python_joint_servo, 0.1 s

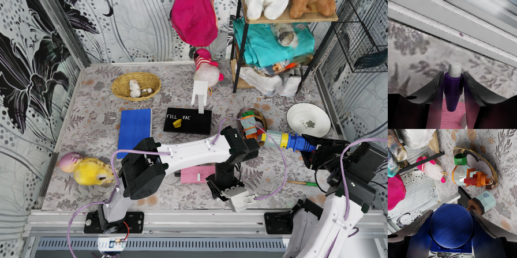R joints -39 31 35 -45 -32 70, 212 -323 188, 84 2 -55, -55 7 -83, 42. L joints -69 122 102 -82 34 89, 75 -49 72, -57 -2 -82, -38 89 25, 22. Camera -117 6 852, 50 3 -86, 1 -100 -3
right.servo_j([-0.674, 0.544, 0.616, -0.785, -0.567, 1.226])
right.gripper.move(0.042)
left.servo_j([-1.196, 2.136, 1.778, -1.439, 0.591, 1.556])
left.gripper.move(0.022)

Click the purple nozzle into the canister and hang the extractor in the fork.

right.gripper.move(0.000)
left.servo_j([-1.080, 2.131, 1.835, -1.474, 0.702, 1.238])
left.gripper.move(0.000)
